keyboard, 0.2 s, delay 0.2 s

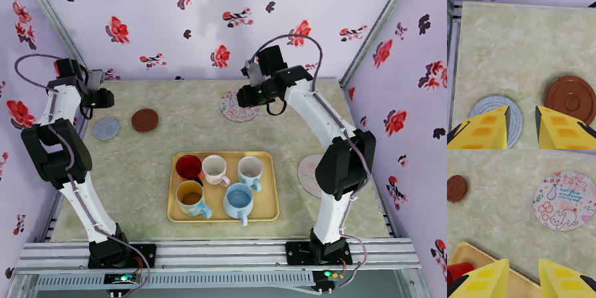R 79 642 566, -42 80 42, 87 24 42, 28. L -429 727 631, 9 82 56, 99 -10 -1, 24. Camera 854, 1 86 51, 100 -1 0

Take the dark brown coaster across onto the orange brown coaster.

L> a1 r1 s1
